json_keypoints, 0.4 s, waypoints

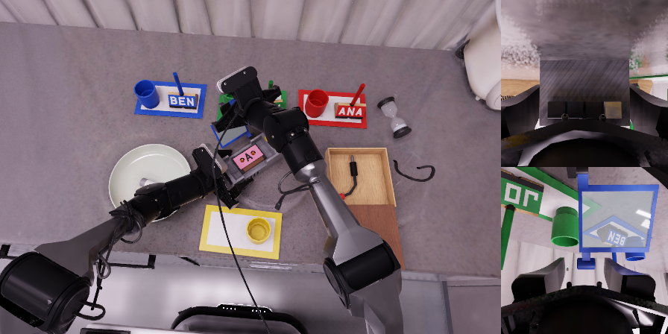R 550 29 126, 61 47 -64, -62 79 0, 51. L 423 16 31, 54 -69 -47, 79 62 0, 85. Camera 152 -26 762, 35 1 -94, 5 -100 1
{"right": {"points": [477.4, -27.4, 202.7, 572.1, 1.4, 126.2, 528.6, 57.3, 126.1]}, "left": {"points": [358.0, 99.0, 88.0, 464.6, 48.2, 31.5, 382.1, -16.6, 31.4]}}

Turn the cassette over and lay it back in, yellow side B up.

{"right": {"points": [477.4, -27.5, 202.6, 572.6, 0.6, 126.0, 528.0, 57.7, 125.9]}, "left": {"points": [333.2, 125.2, 121.2, 439.4, 76.6, 61.5, 356.9, 10.3, 62.4]}}
